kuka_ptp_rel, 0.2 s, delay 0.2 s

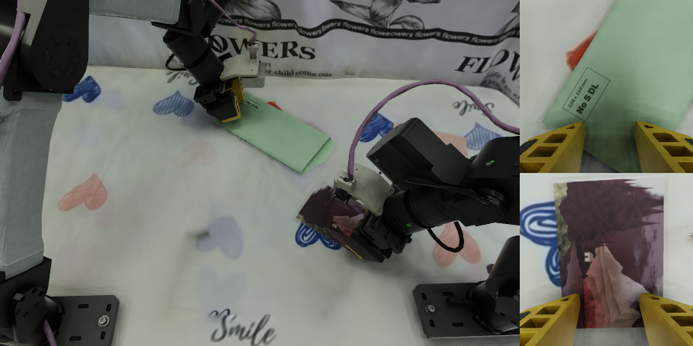R joints 47 62 18 -26 -2 -5, 131 -160 15, 21 29 -93, 80 -60 0, 52. L joints -24 133 100 -47 28 70, 402 45 22, -6 -49 -87, -99 12 0, 42. Camera -97 21 520, 56 -3 -83, -4 -100 1

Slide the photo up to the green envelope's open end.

R: PTP_REL {A1 -12.31, A2 2.19, A3 0.95, A4 0.58, A5 -3.96, A6 -11.02}
R: GRIP(51.8)
L: PTP_REL {A1 0.01, A2 0.08, A3 0.14, A4 -0.16, A5 0.03, A6 0.21}
L: GRIP(42.4)
